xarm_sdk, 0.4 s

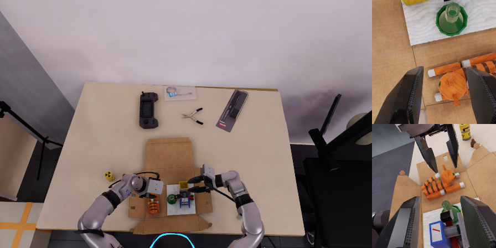R 303 -43 164, -15 95 -28, 93 4 -37, 35. L 290 100 90, 2 -47 -88, -99 10 -8, 38. Camera 67 -23 1098, 48 1 -87, 5 -100 2
right.set_servo_cartesian([302.6, -43.2, 163.7, -126.4, -62.3, 42.1])
right.set_gripper_position(365)
left.set_servo_cartesian([289.6, 100.5, 90.1, -174.8, -27.8, -98.4])
left.set_gripper_position(398)

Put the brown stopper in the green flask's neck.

right.set_servo_cartesian([303.7, -42.2, 167.2, -125.0, -62.9, 40.7])
right.set_gripper_position(374)
left.set_servo_cartesian([316.5, 157.2, 93.5, -173.3, -11.6, -109.7])
left.set_gripper_position(414)
